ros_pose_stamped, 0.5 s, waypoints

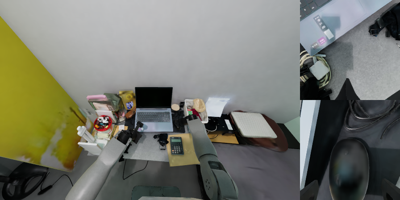R 651 -207 58, 35 29 -89, 34 -93 -16, 76. L 476 157 177, 42 -29 -86, -57 -82 0, 0. Base. Camera 156 58 964, 65 2 -76, 2 -100 0
right_pose: {position: {x: 0.6512, y: -0.2073, z: 0.0575}, orientation: {x: -0.961, y: -0.151, z: -0.199, w: 0.117}}
right_gripper: {position: 0.0762}
left_pose: {position: {x: 0.4764, y: 0.1574, z: 0.1767}, orientation: {x: 0.920, y: -0.291, z: 0.252, w: 0.078}}
left_gripper: {position: 0.0000}
base: {forward: 0.0000, left: 0.0000, turn_left: 0.000}

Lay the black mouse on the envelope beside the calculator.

right_pose: {position: {x: 0.6504, y: -0.2088, z: 0.0341}, orientation: {x: -0.963, y: -0.154, z: -0.191, w: 0.113}}
right_gripper: {position: 0.0756}
left_pose: {position: {x: 0.4762, y: 0.1576, z: 0.1765}, orientation: {x: 0.920, y: -0.291, z: 0.251, w: 0.078}}
